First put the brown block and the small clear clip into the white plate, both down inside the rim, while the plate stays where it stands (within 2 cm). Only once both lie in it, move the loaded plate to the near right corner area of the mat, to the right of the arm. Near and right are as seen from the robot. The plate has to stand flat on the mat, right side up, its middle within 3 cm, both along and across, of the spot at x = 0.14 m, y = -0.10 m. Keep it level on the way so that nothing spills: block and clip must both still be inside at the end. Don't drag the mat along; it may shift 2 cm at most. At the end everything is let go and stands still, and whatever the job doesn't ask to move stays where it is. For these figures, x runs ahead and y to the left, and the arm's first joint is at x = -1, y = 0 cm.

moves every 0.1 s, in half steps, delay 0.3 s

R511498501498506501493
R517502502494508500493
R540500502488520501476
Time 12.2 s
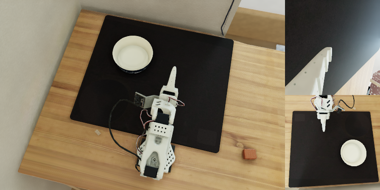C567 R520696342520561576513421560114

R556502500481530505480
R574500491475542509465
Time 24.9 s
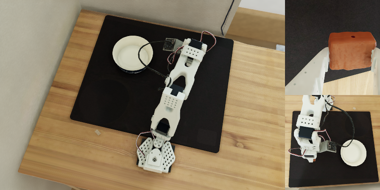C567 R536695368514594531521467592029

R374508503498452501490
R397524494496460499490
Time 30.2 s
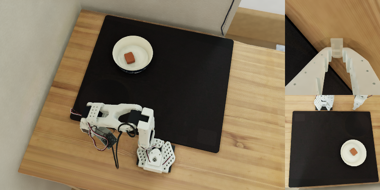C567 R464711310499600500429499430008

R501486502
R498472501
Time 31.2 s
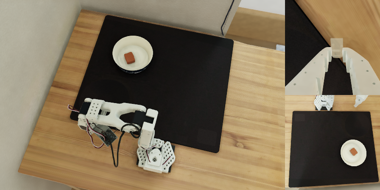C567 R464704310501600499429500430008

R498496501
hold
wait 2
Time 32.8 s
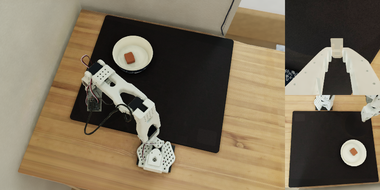C567 R465696342489599512401488507008

R597506598512580513493
R584522573509562510493
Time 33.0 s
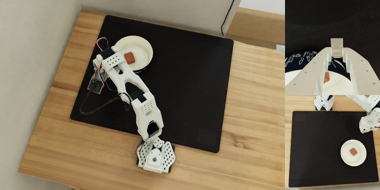C567 R473696357489597521411481542008

R572532551508548508493
R545542527503528505493
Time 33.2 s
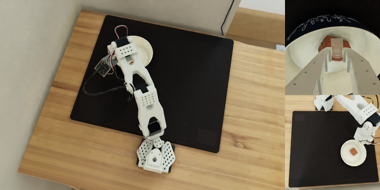C567 R483696369491596528431474567008

R523546508499514502493
R506538498496506501493
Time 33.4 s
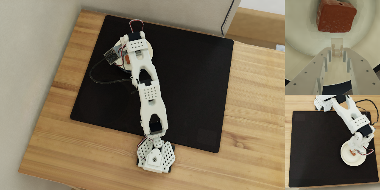C567 R491698376494594533447469579008

R503528497
R502514499498502501514
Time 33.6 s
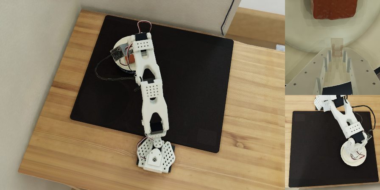C567 R495702379495593536454466582008

R501508498498502501512
R501506498498502501509
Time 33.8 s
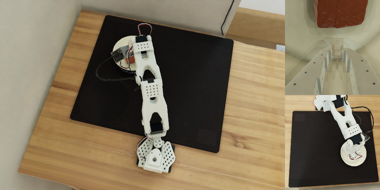C567 R495705379496594535455467583008

R502504499
R502506499
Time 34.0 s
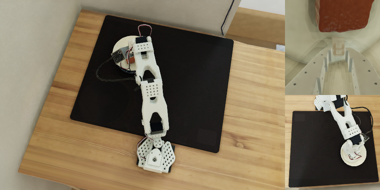C567 R495706379496594535455467583014

R502504499
hold
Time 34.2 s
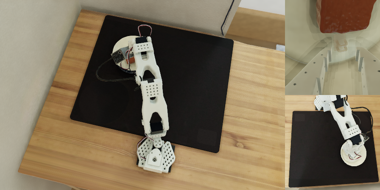C567 R495706379496594534455468583018

hold
hold
hold
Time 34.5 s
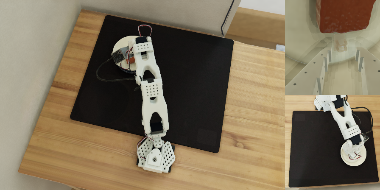C567 R495706379496594534455468583018

hold
R496486493
R492468486501502502500
R491452473501508504500
R492446463500512506500
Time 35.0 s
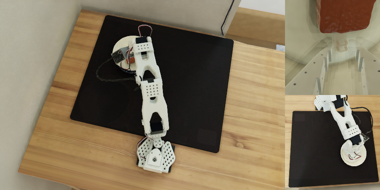C567 R496707379496594534455468584018

R493462456500514508500
R489480451500514508500
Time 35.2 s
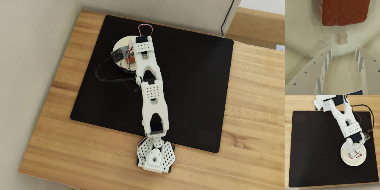C567 R496703377496594535459467585018

R490494449500512508500
R491498453500512508500
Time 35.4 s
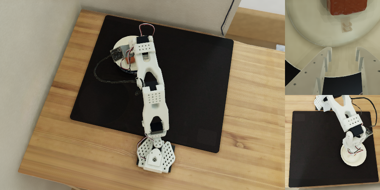C567 R496697373496594535466466587018

R493502458498510507500
R494500469502508506500
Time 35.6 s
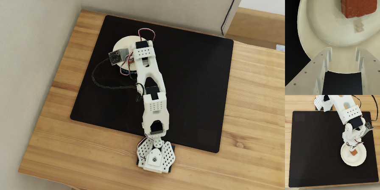C567 R496696368495593535473465589018

R492498479
R494498491
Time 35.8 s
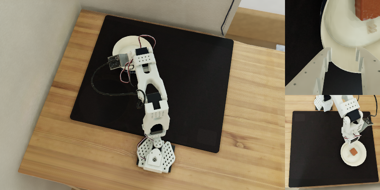C567 R496696363494593535479464591018

R493498498
R493498498
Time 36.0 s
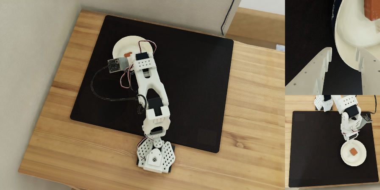C567 R496696360494593536483464592018

R494496500
R494496500
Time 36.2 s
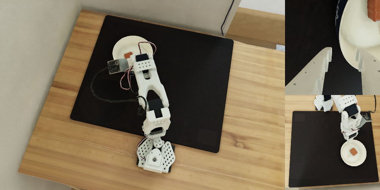C567 R496696360494593535483464592018

R494496500
R496496499
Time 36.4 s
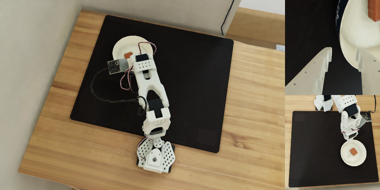C567 R496696360494593535483464592018

hold
hold
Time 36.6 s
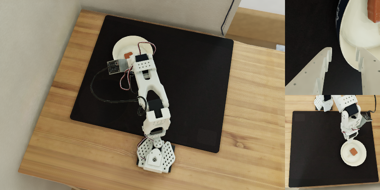C567 R495696359493593536482464591018

hold
hold
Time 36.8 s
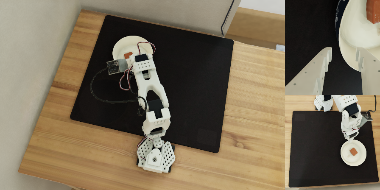C567 R495696359493593536482463591018

R501512502498502501500
R499522504
R500530506
R498536509
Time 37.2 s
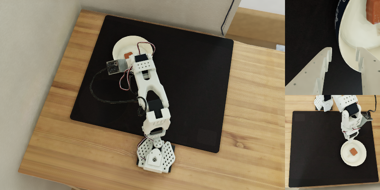C567 R495696360493593537482463591018

R500530508
R499522504
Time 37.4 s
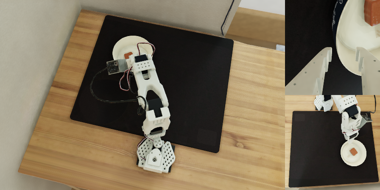C567 R495698361493592537482462591018

R501514502
R501508502
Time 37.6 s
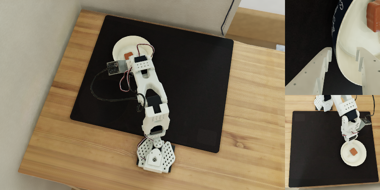C567 R494701362493593537482462591018

R500506500498500499482
R500504500498500499482
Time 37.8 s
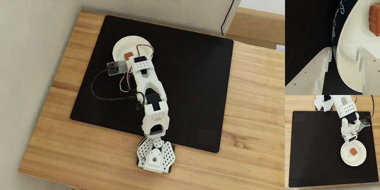C567 R494703362493593537482462591018

R500502500498500499491
R502502499
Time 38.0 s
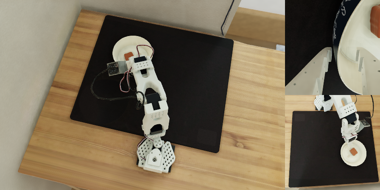C567 R494703362493593536482463591014

hold
hold
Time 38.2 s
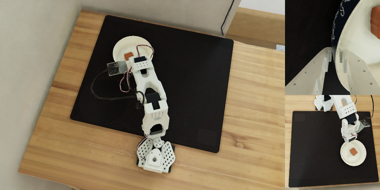C567 R494703362493593536482463591005

R500490500502500499496
R501478502
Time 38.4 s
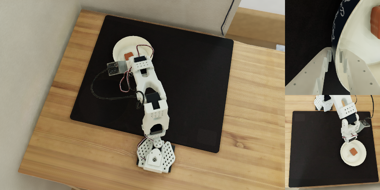C567 R494703362493593536482463591005

R502470501
R502462506
R500468508509500502496
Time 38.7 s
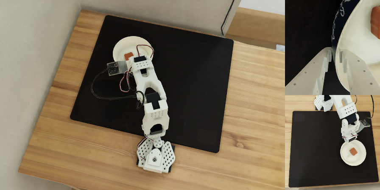C567 R494703362493594534482465592005

R500482508509500502496
R502488506506500500496
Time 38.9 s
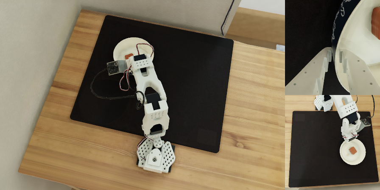C567 R494702361494595531482468593005

R502490506
R502490506
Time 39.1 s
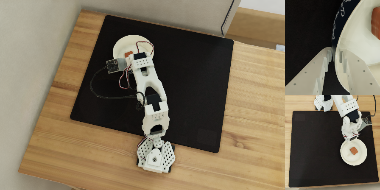C567 R494700361494594532482467593005

R502490506
R501492504
R501494504
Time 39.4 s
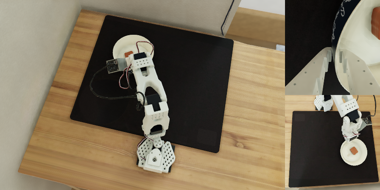C567 R494700361494594533482467593005

R499496502
hold
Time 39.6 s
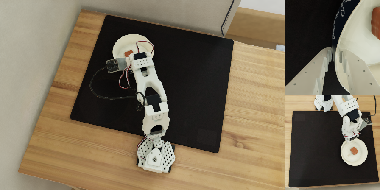C567 R494699361493594534482466592005

hold
hold
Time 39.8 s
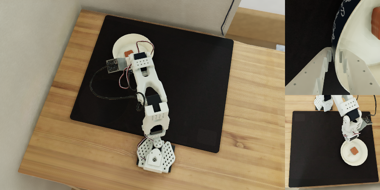C567 R494699361493594534482465592005

R514500498500506500496
R526500495500512500496
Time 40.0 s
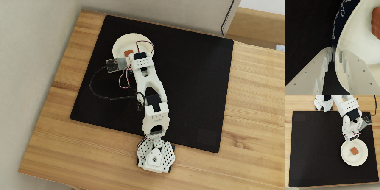C567 R494699362493594534482465592005

R552502484498522501496
R572502477498530499496
R589502462498540499496
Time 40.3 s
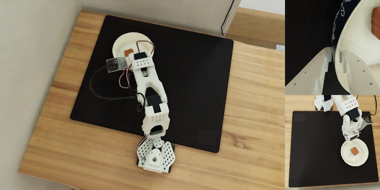C567 R495698362493593535483464592005

R595502446496548499496
R593506430496554501496
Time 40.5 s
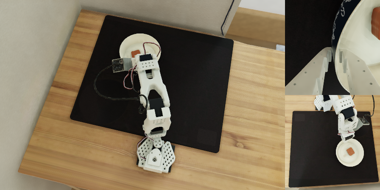C567 R501697360497593536492464593005

R586508419496556501496
R572510412494556502496
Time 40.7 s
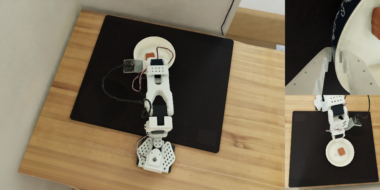C567 R511697356503593536507464593005

R560508407496556501496
R541510413496552501496
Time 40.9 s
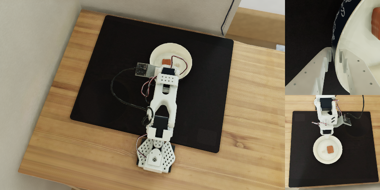C567 R521697348510593536525463590005

R526514419497548503496
R513520434497538503496
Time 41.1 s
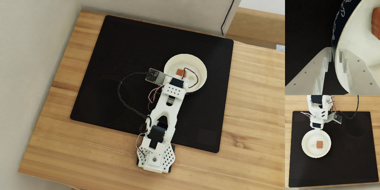C567 R528697339517593532543463583005

R505524449497530503496
R502524468499520502496
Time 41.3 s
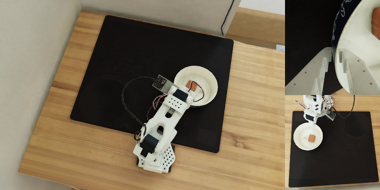C567 R532697330523593529558463573005

R501524481498510501496
R500520492
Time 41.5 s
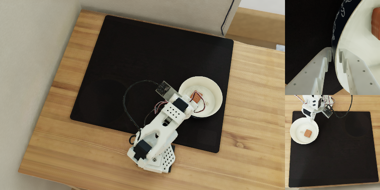C567 R534699324526593525566464565005

R499514496
R499508498498502501514
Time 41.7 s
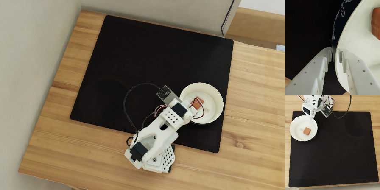C567 R534701321527593523570464562005

R499506498498502501514
R499504498498500501511
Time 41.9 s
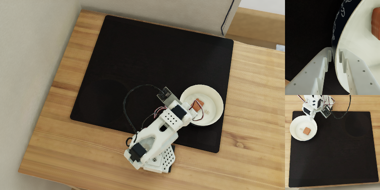C567 R534703321528593523571464561005

R499504496
R497506497
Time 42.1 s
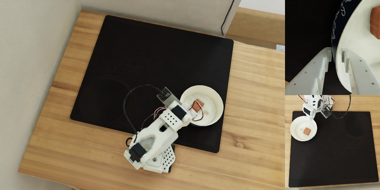C567 R534703321528593524571463560011

R497506497
R499504496
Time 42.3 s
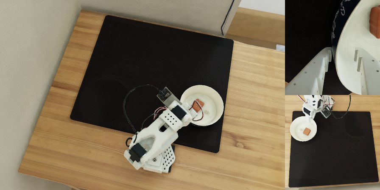C567 R534703321529593524570463560017

R499504496
R498504499
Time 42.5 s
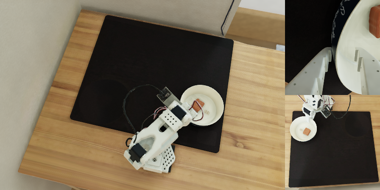C567 R534703321529593524570462560017

hold
hold
hold
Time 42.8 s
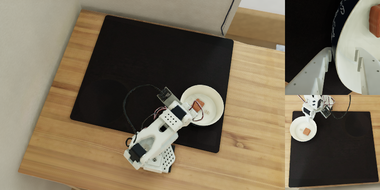C567 R534703321529593524571462560017

hold
R497490497497502505500
